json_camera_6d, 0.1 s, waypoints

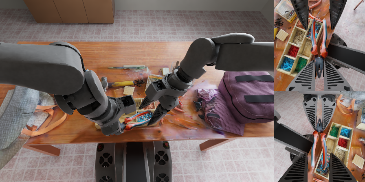R 39 101 615, -44 61 66, -41 -79 46, 70. L -72 149 601, 12 44 89, 40 80 -45, 26. Camera 742, 3 -52 -85
{"right": {"position": [0.039, 0.101, 0.615], "rotation": [-0.798, 0.065, -0.600, -0.409, -0.789, 0.459], "gripper": 0.070}, "left": {"position": [-0.072, 0.149, 0.601], "rotation": [0.909, -0.410, 0.081, 0.400, 0.798, -0.451], "gripper": 0.026}}

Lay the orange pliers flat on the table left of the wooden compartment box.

{"right": {"position": [0.038, 0.100, 0.615], "rotation": [-0.796, 0.066, -0.601, -0.412, -0.787, 0.459], "gripper": 0.072}, "left": {"position": [-0.122, 0.162, 0.603], "rotation": [0.847, -0.512, 0.142, 0.520, 0.742, -0.424], "gripper": 0.000}}
